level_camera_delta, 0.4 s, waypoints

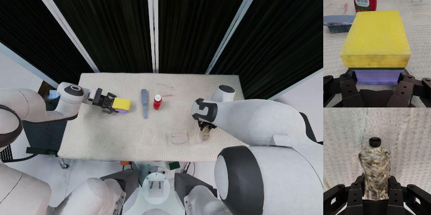R 284 823 179, -3 94 -34, 100 0 -8, 31. L -273 833 329, 83 55 -11, -13 0 -99, 58. Camera 856, 1 93 36, 100 -1 0

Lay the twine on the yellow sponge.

R459457493500500500470 L500500500500500500461
